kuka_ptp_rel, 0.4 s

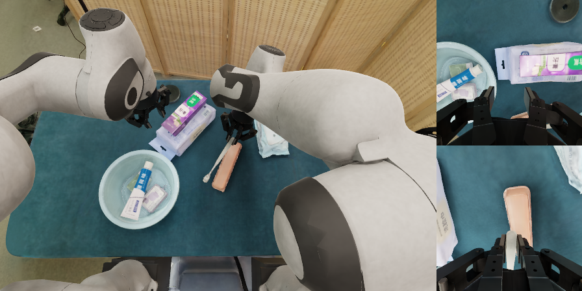R joints 26 19 -12 -123 26 122 -18, 463 -66 109, -33 24 -91, -51 -86 -4, 14. L joints -4 -11 -6 -138 -2 126 -101, 458 166 255, 0 0 -100, 73 -68 0, 42. Camera 140 -24 854, 37 1 -93, 3 -100 0

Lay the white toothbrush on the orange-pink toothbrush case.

R: PTP_REL {A1 -0.36, A2 1.95, A3 0.08, A4 2.65, A5 -2.52, A6 -2.08, A7 -4.50}
R: GRIP(0.1)
L: GRIP(42.1)
